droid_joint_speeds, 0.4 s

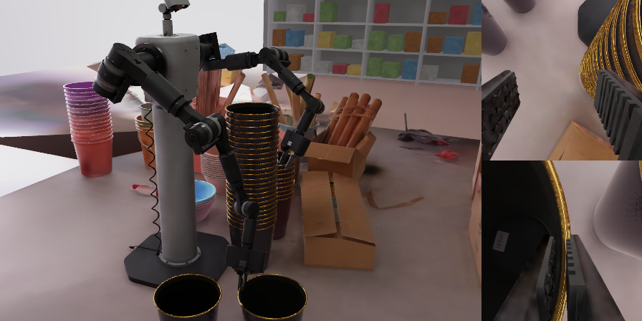R joints -37 88 100 36 110 -34 -33, 507 -459 292, 1 -42 -91, -100 -1 0, 7. L joints -11 104 78 -45 -17 -69 -54, 535 9 609, -32 -33 -89, -71 70 0, 47. Camera 953 -1671 1252, -33 88 -34, 94 35 0

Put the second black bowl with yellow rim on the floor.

[-0.16, 0.01, 0.08, -0.24, 0.00, -0.05, -0.10, 0.42, 0.00, 0.00, 0.00, 0.00, 0.00, 0.00, 0.00, 0.40]
